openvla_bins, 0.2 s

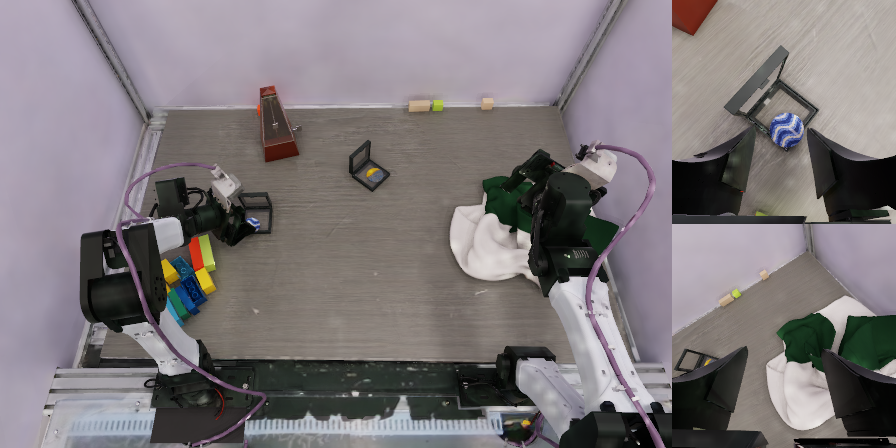R 385 -79 852, 35 -65 68, 86 50 3, 86. L -217 -13 1065, 69 -24 69, 64 65 -41, 58. Camera 951, -3 -50 -87

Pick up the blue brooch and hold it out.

128 128 128 128 128 128 255 128 129 129 128 128 128 170
